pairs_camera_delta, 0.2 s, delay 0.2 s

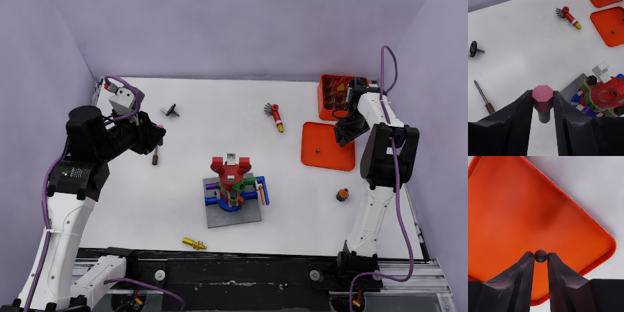R 375 -50 1099, 21 39 90, 51 74 -44, 13. L -185 -66 769, 54 -51 67, 84 36 -39, 20. Camera 965, 0 -51 -86

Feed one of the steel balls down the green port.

R: position x=+0 y=-5 z=-17 rotation rx=+0.3 ry=+0.3 rz=-0.2 grip=-13 | L: rotation rx=+0.1 ry=-0.1 rz=-0.1 grip=-20
